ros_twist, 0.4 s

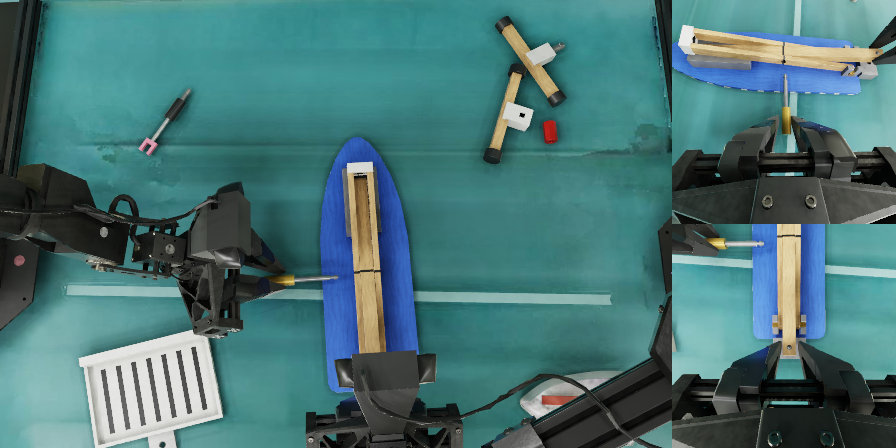R -150 -31 44, 51 3 -86, 6 -100 0, 15. L -14 86 30, -5 -74 -67, -99 -6 14, 12. Camera -164 5 799, 27 1 -96, 0 -100 -1

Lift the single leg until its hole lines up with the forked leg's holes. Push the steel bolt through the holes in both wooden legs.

right_twist: {linear: {x: 0.000, y: 0.000, z: 0.000}, angular: {x: 0.00, y: 0.00, z: 0.00}}
right_gripper: {position: 0.000}
left_twist: {linear: {x: 0.002, y: -0.010, z: 0.003}, angular: {x: 0.00, y: 0.00, z: 0.00}}
left_gripper: {position: 0.000}
